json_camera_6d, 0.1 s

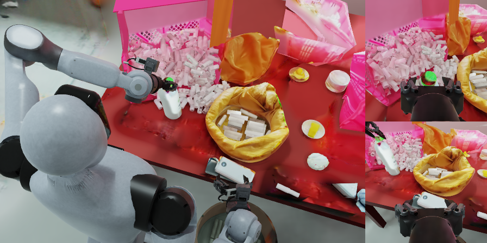R 181 200 1229, 4 -36 93, 100 6 -2, 90. L -57 -163 1356, 31 -14 94, 90 37 -25, 74. Camera 1275, 1 -56 -83
{"right": {"position": [0.181, 0.200, 1.229], "rotation": [0.053, -0.930, -0.363, 0.998, 0.063, -0.016], "gripper": 0.090}, "left": {"position": [-0.057, -0.163, 1.356], "rotation": [0.311, -0.920, -0.240, 0.897, 0.367, -0.246], "gripper": 0.074}}

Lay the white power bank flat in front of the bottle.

{"right": {"position": [0.181, 0.200, 1.229], "rotation": [0.053, -0.930, -0.363, 0.998, 0.063, -0.016], "gripper": 0.090}, "left": {"position": [-0.057, -0.161, 1.356], "rotation": [0.311, -0.920, -0.240, 0.897, 0.367, -0.246], "gripper": 0.076}}
